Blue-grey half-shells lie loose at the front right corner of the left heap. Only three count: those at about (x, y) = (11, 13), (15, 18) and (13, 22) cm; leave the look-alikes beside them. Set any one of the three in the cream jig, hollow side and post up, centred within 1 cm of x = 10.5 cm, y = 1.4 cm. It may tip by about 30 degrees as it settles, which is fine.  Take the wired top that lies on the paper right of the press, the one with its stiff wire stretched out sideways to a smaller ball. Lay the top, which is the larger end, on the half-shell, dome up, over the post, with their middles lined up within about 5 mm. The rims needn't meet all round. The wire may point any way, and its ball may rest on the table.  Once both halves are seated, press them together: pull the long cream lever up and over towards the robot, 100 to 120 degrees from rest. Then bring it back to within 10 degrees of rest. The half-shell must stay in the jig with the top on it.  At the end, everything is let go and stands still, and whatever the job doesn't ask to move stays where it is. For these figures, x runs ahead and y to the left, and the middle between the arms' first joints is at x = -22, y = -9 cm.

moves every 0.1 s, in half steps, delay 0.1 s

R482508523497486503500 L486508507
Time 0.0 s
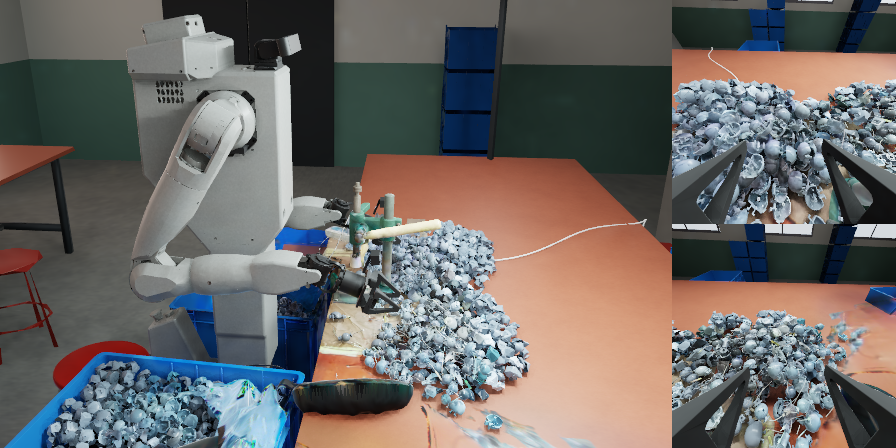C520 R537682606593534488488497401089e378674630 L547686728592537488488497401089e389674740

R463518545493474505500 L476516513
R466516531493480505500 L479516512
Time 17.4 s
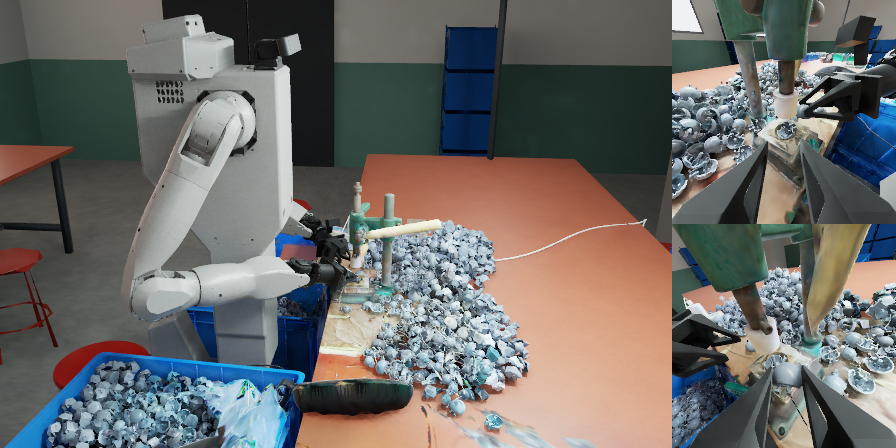C520 R509702692572531563560518422034e381670595 L503699714552519417415500447038e375654781

R499500504e526498467 Le500500500
R503504513
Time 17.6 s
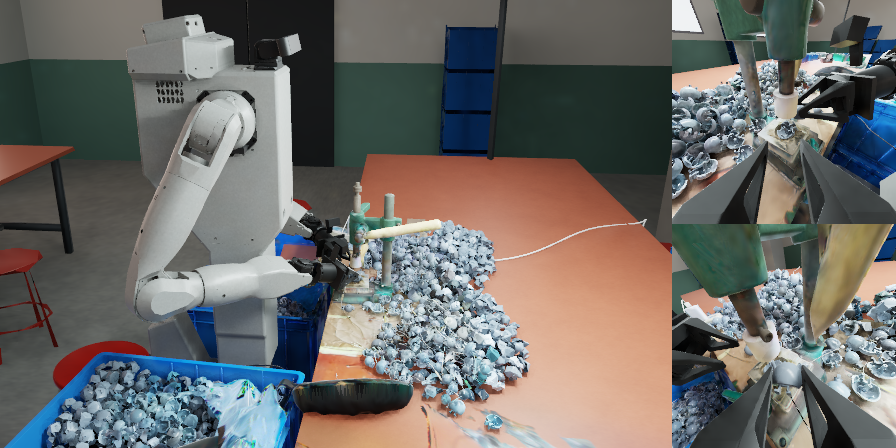C520 R509702694572530563560519422034e384671595 L503699714552519417415500447038e375654781

R506504508e532504479 Le500500500
R507500506e535502471 Le500500500
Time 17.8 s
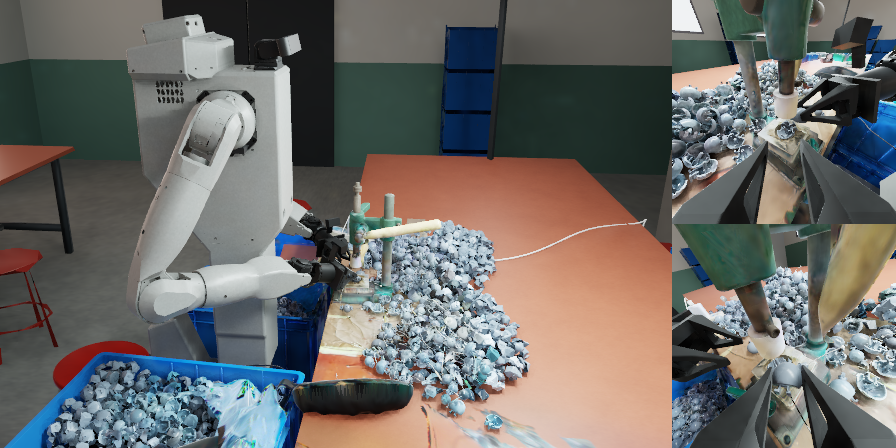C520 R510702694572531563560518422034e385671593 L503699714552519417415500447038e375654781

R505502513
R508506508
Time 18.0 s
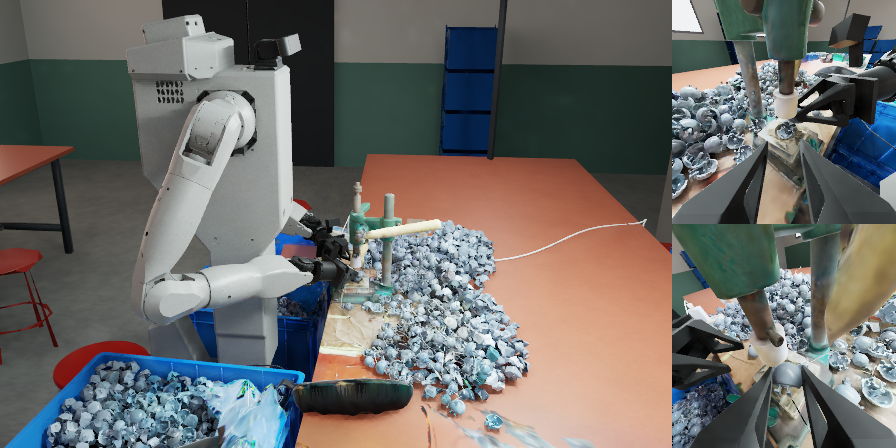C520 R510701696572530563560519423034e388671593 L503699714552519417415500447038e375654781

R505506505e524502485 Le500500500
R504502511
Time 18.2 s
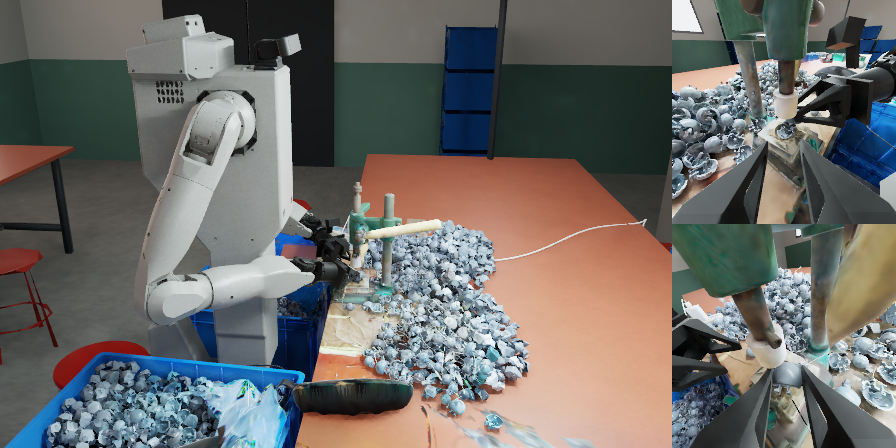C520 R511702696572530563560518422034e389672592 L503699714552519417415500447038e375654781

R502502509e527500480 Le500500500
R504500509
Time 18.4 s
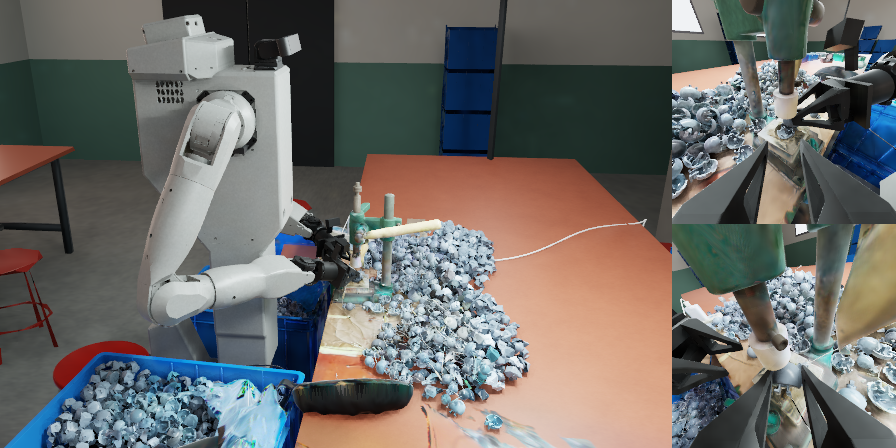C520 R511703698572531563560519422034e391672592 L503699714552519417415500447038e375654781

R505498503e530500478 Le500500500
R503502505
